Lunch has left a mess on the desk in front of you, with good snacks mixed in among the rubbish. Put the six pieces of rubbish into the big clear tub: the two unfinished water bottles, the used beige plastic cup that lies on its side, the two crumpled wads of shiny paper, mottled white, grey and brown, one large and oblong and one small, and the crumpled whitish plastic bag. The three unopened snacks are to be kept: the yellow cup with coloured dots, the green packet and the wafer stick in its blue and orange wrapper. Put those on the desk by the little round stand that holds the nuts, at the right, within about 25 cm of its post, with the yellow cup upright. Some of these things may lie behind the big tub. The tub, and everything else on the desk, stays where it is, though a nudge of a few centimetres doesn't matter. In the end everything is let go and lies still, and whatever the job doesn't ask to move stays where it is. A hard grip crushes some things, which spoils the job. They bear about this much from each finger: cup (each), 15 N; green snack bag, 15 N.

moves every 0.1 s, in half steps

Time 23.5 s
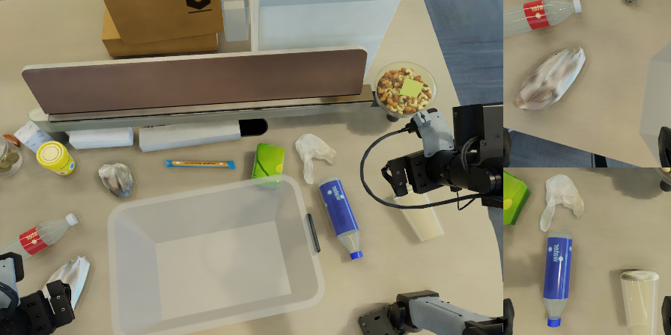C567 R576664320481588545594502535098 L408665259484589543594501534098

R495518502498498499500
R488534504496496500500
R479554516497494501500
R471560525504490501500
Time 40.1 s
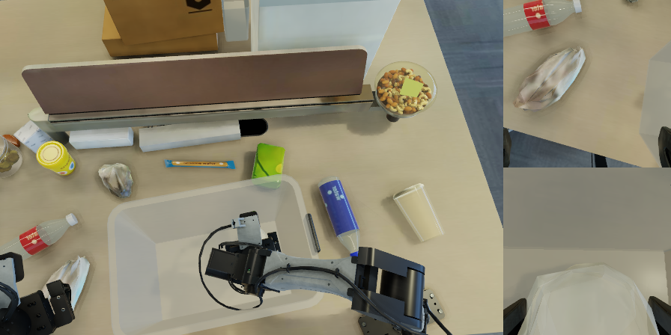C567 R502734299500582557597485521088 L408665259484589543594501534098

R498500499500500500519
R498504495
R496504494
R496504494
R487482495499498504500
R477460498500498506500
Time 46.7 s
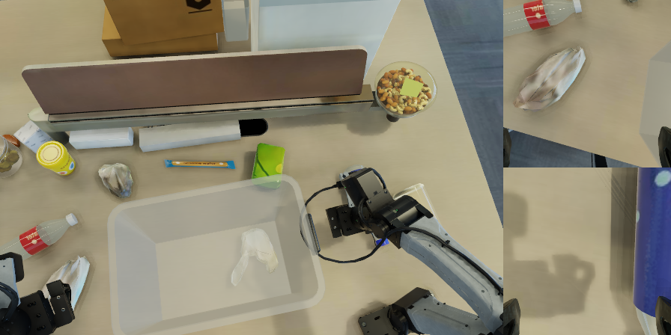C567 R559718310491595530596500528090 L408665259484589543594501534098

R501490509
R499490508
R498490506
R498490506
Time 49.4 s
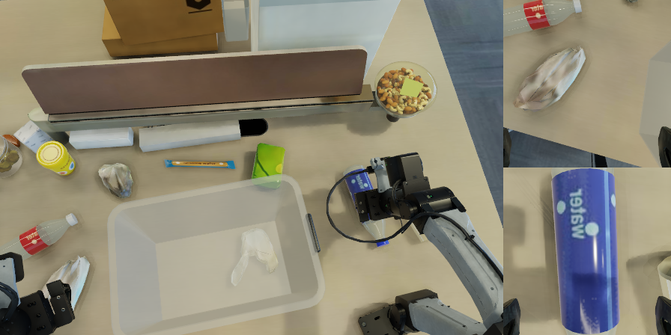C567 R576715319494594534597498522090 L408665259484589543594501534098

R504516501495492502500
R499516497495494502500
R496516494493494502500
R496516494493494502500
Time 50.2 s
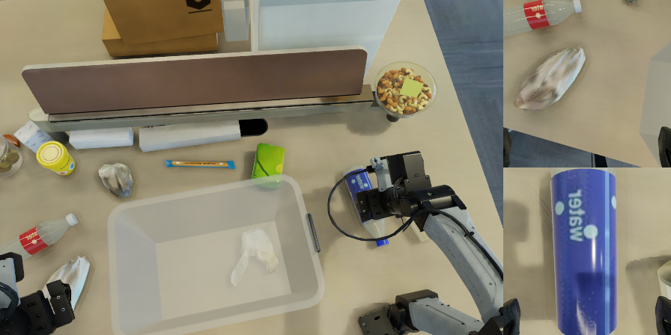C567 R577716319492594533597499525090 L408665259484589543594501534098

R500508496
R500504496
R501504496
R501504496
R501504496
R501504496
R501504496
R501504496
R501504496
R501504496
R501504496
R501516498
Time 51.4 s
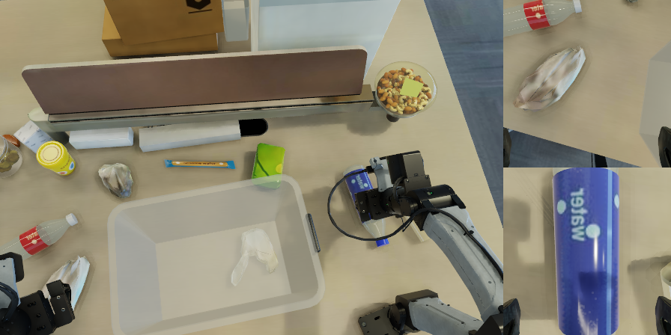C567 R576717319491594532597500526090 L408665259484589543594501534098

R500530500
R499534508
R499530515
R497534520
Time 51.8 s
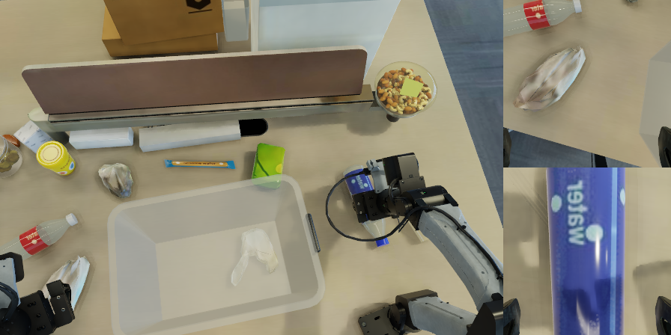C567 R576721320492595531597500526090 L408665259484589543594501534098

R495540518
R497540514
R496534509
R496526509
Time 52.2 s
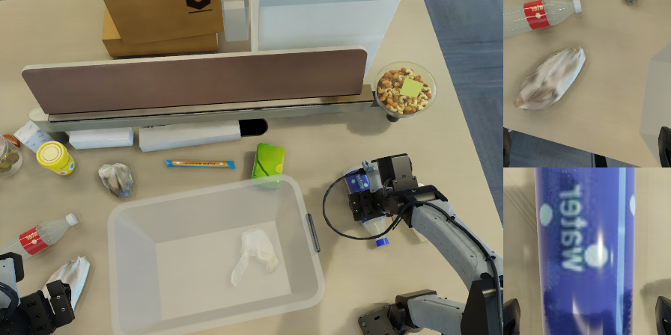C567 R576728323492595531597500526090 L408665259484589543594501534098

R497522507
R497518507
R496516509
R496516509
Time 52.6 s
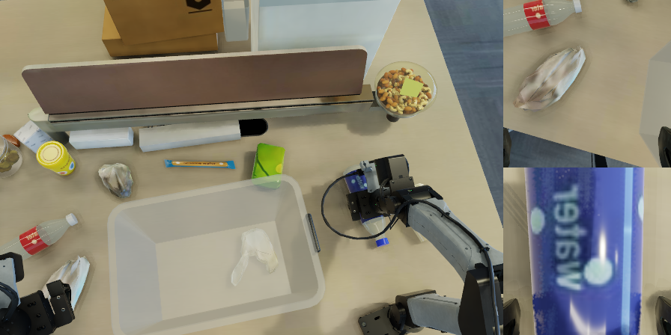C567 R576731324492595531597500526090 L408665259484589543594501534098

R497516507
R498512506
R499506504
R499502504
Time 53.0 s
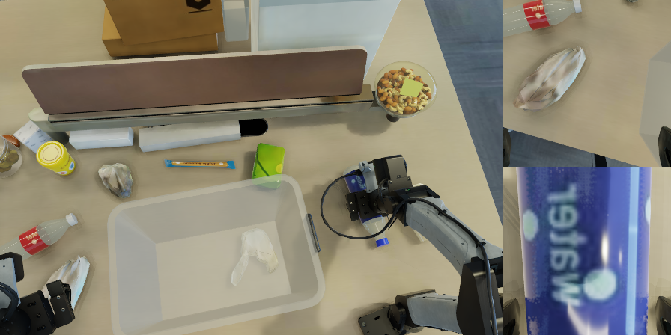C567 R576733324492595531597500526090 L408665259484589543594501534098

R499500504
R499500504
R497500503
hold
hold
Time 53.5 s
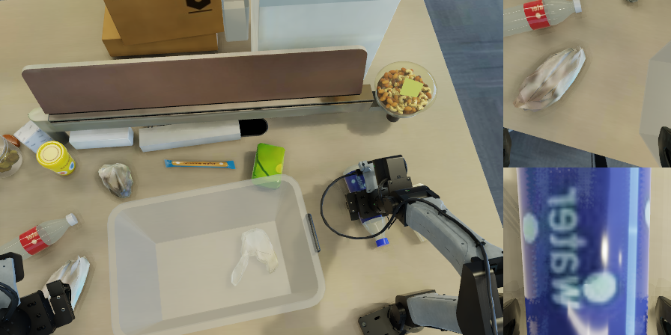C567 R575733324492595532597500526090 L408665259484589543594501534098

R497500501502500501460
R499500502502500501460
R500500500500500500460
R500500500500500500460
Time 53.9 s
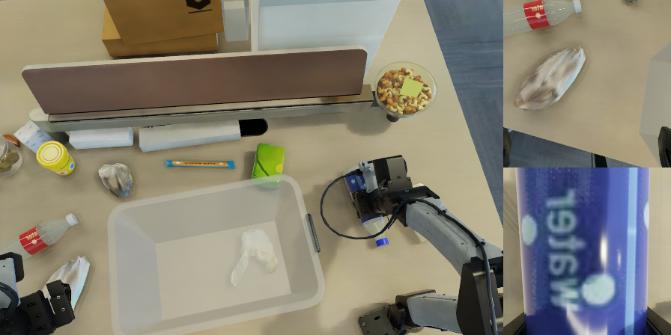C567 R575733325492594532597500526054 L408665259484589543594501534098

R500500500500500500460
R500500500500500500460
R500500500500500500460
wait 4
R497478507504500501490
R496456516508500501490
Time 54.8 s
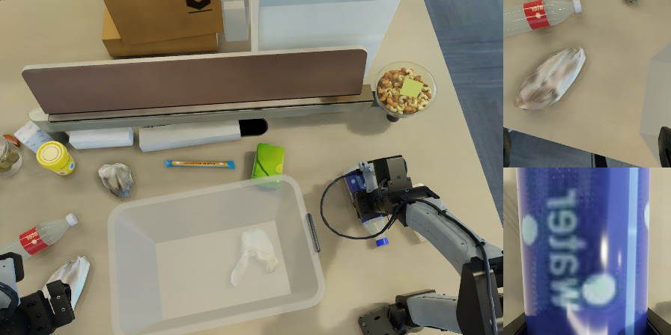C567 R575733324492594532597500526053 L408665259484589543594501534098

R495416519510500502490
R491378529516500504490
R481340538523496507490
R479358550529496507490
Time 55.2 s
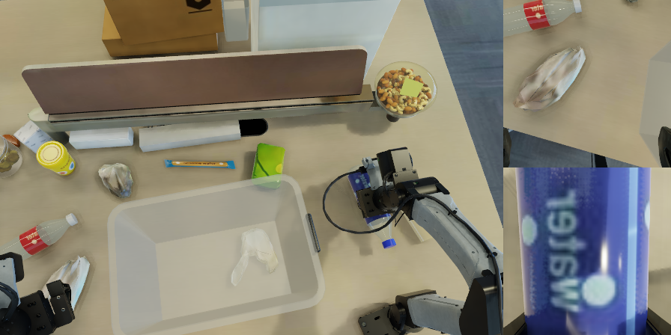C567 R576723323493596527597500526053 L408665259484589543594501534098

R474352539529494507490
R460352515521488508490
R447334505521482508490
R454360521526486510490
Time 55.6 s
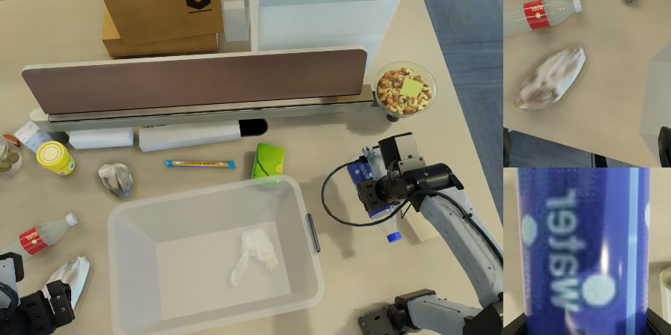C567 R571706322490596528595500532053 L408665259484589543594501534098

R446362513527484513490
R438364493521478512490
R417350483520472514490
R405344485523470517490
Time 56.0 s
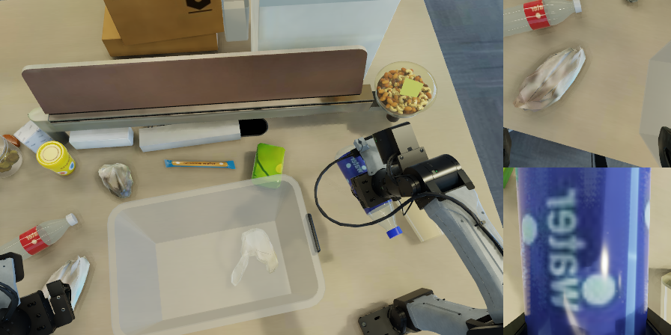C567 R562690319484594529590501544053 L408665259484589543594501534098

R398354476519468518490
R394372470515468516490
R400396470511472515490
R411412470509478514490
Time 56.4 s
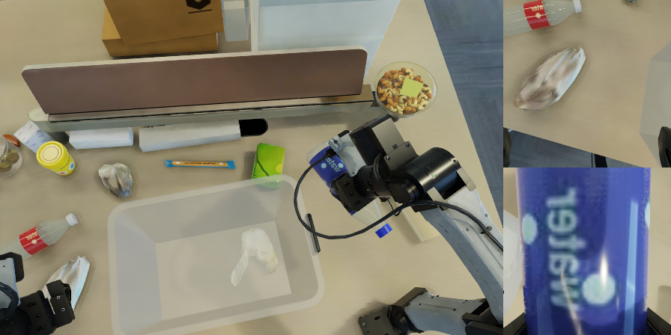C567 R546675314475593528580503560053 L408665259484589543594501534098

R421420472508482514490
R445434481508488514490
R445438481508488512490
R438440472506484511490
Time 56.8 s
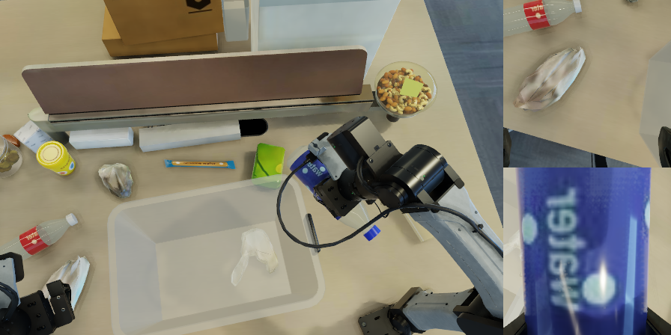C567 R536670309472593524574505567053 L408665259484589543594501534098

R421438466506480511490
R445446477506486511490
R445452475505488510490
R439456470505484510490
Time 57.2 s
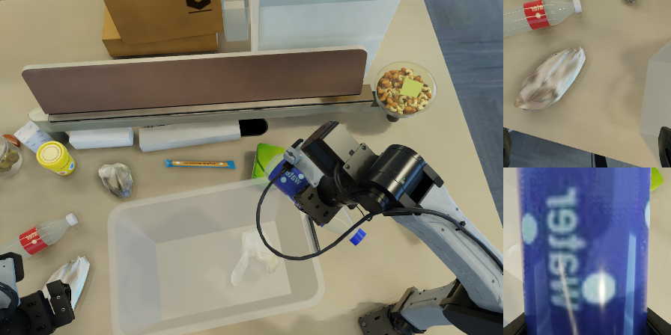C567 R528667305470593520568506573053 L408665259484589543594501534098

R421456461505478510490
R444460472505486510490
R447468471503486510490
R442470467503484510490
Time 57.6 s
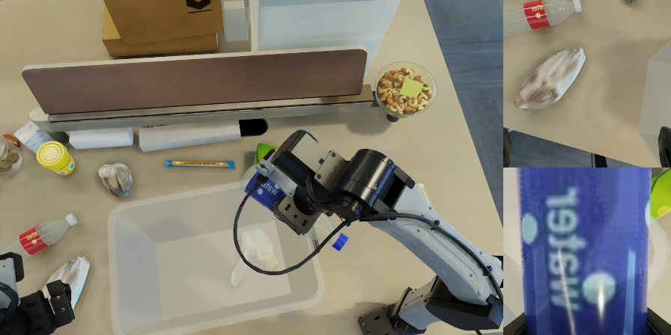C567 R516666300468594515559507581053 L408665259484589543594501534098

R424474458503478510490
R444474468503484508490
R448482467502484507490
R445484466501480509490
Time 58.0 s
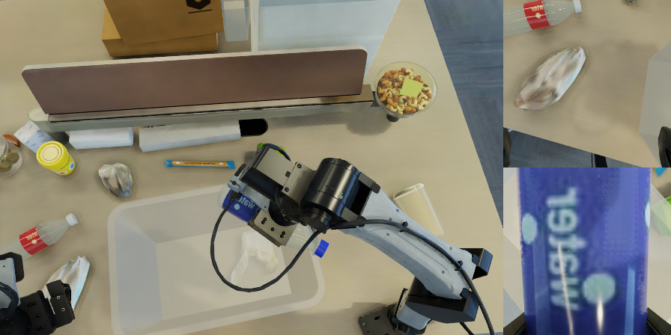C567 R506668295469594511550507586053 L408665259484589543594501534098

R428488458501476509490
R447486465501480509490
R450494464499478508490
R448496463500474511490
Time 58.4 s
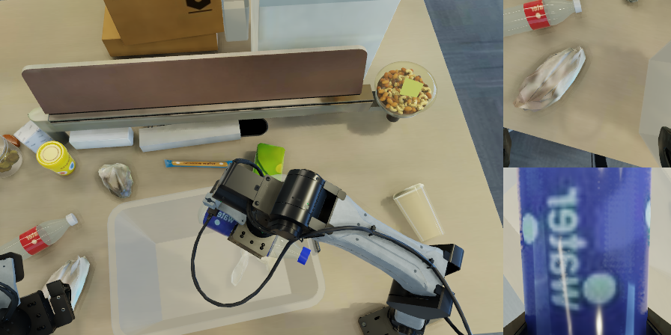C567 R498673290470595505542508590054 L408665259484589543594501534098

R434502455500468511490
R445494464500474511490
R449500465500472511490
R447502465499470513490
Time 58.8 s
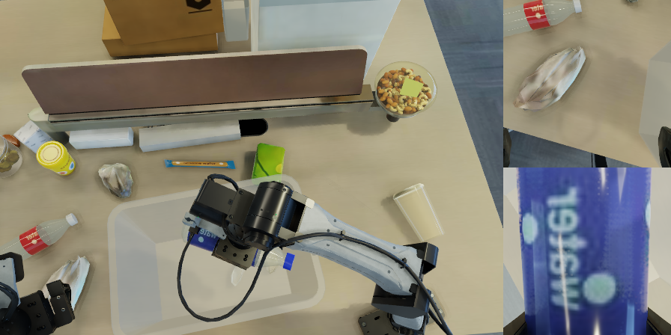C567 R490679285472596500531509595054 L408665259484589543594501534098

R439512457499466513490
R455508461498472510490
R459518463496470509490
R462528464497468507490
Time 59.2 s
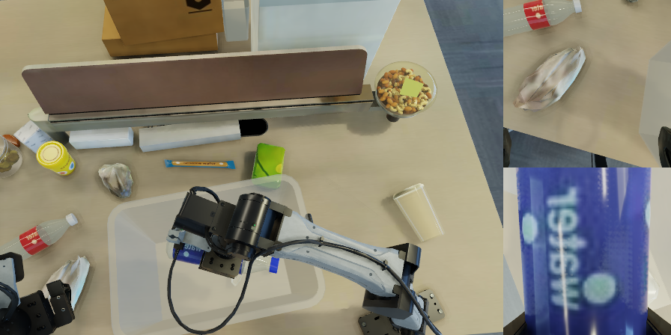C567 R483685281470595495519510598054 L408665259484589543594501534098

R456544459497464507490
R467532462496470505490
R472534461494470504490
R469536464495470509490
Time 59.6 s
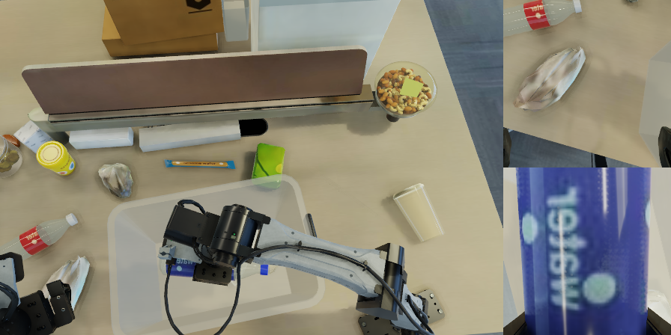C567 R478695277472595490506512599054 L408665259484589543594501534098

R461548462496466509490
R475536465496472505490
R479540464494472504490
R475542469495474509490
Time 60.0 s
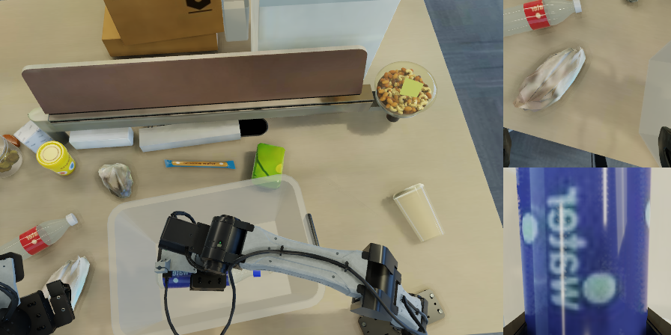C567 R474705274473595486495513599054 L408665259484589543594501534098

R472552468494472510490
R482538469495478507490
R487542472494480504490
R483544476495484507490
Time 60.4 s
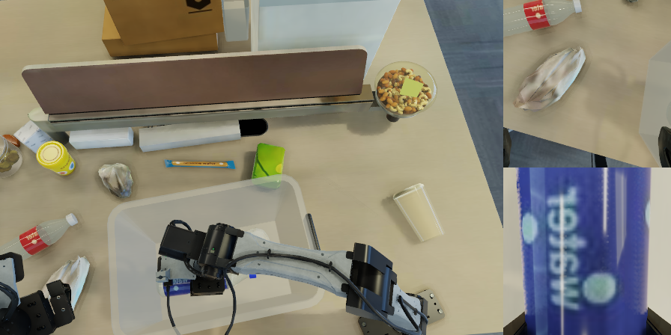C567 R473715272475595483487514598054 L408665259484589543594501534098

R481548478496486509490
R488542476496486505490
R491532477496488505490
R486520482495490509490
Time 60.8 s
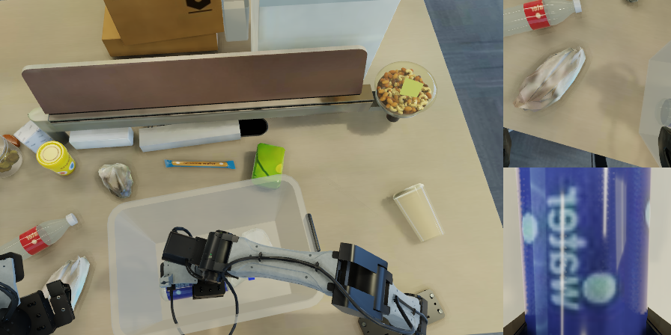C567 R472727272475595483484513598054 L408665259484589543594501534098

R484512485496492511490
R487510484495492509490
R487506484495494507490
R486502486495494507490
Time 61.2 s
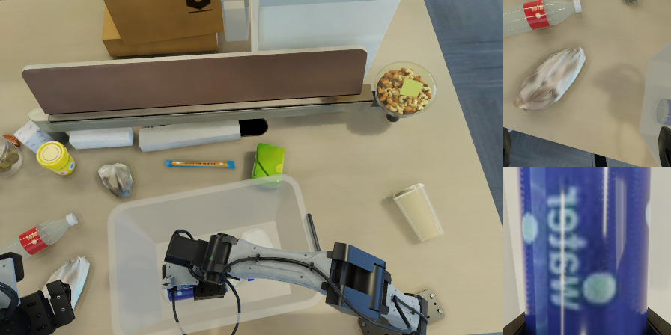C567 R471731271474595482483513598054 L408665259484589543594501534098

R484500485495494509490
R486500486495494509490
R489504485495494507490
R492504486496494505490
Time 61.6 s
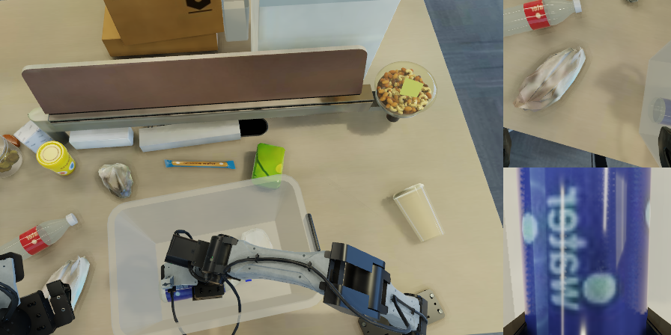C567 R470732271471594482482513598054 L408665259484589543594501534098

R496504488497494503490
R498502489497494501490
R498502489497494501490
R498502489497494501490
R498502489497494501490
R498502489497494501490
R498502489
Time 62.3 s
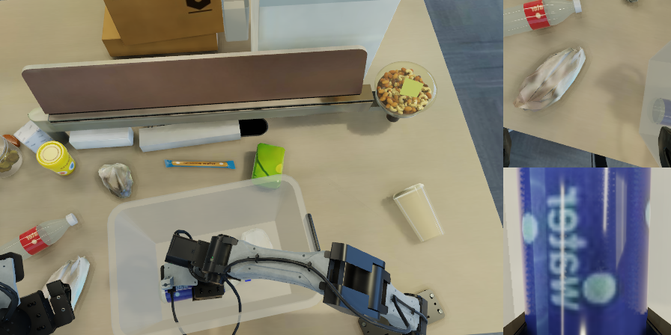C567 R470732271470594481481513597054 L408665259484589543594501534098

R498502489
R497502490
R499502491
R498502493
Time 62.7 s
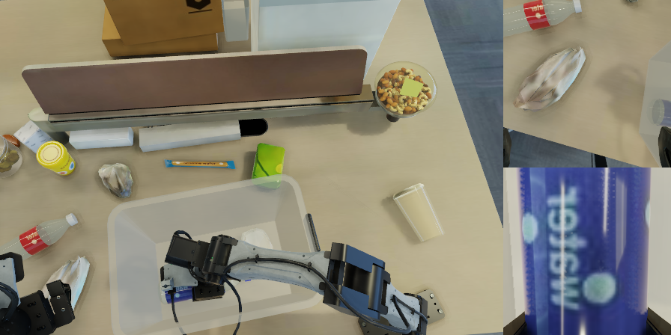C567 R470732271470594481480513597054 L408665259484589543594501534098

R498502493
R498502493
R500502496
hold
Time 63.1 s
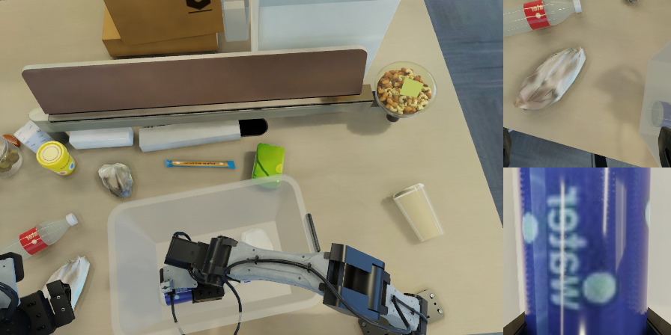C567 R469732270470593480479514597054 L408665259484589543594501534098

hold
hold
hold
R501502503500502500533
R501502503501502498533
